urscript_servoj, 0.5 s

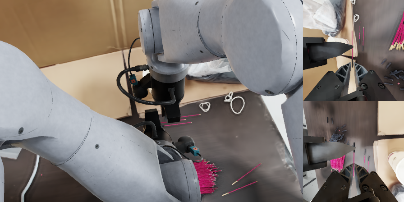R joints 21 -97 -77 -74 93 15 52, 384 -78 98, -29 0 -96, 96 0 -29, 1. L joints -7 -95 47 -110 -113 38 68, 375 -29 96, 70 0 -71, -71 0 -70, 6. Camera 100 7 845, 41 -6 -91, -16 -99 0
servoj([0.3640, -1.6858, -1.3435, -1.2953, 1.6242, 0.2560, 0.9156]) # right
rq_move(253) # right
servoj([-0.1163, -1.6497, 0.8261, -1.9233, -1.9669, 0.6579, 1.1804]) # left
rq_move(235) # left

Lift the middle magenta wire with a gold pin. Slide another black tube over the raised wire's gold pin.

rq_move(255) # right
servoj([-0.1296, -1.6357, 0.8248, -1.9630, -1.9816, 0.6519, 1.2054]) # left
rq_move(219) # left
